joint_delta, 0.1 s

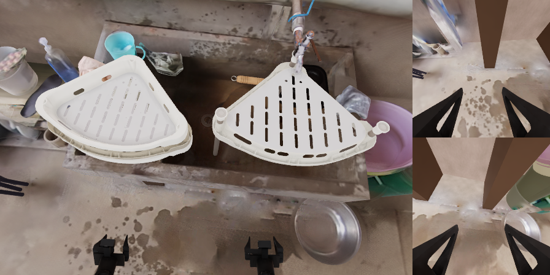R joints 5 -9 1 96 1 -41 1, 602 -284 -346, 78 -7 -62, 3 -99 16, 89. L joints -6 8 0 -98 0 40 1, 592 274 -346, 78 5 -62, -3 -99 -11, 75. Torso joints -590. Base. Camera 623 -53 677, 36 0 -93, 3 -100 2

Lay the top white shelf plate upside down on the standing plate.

L500521489469493525518466 B500500500
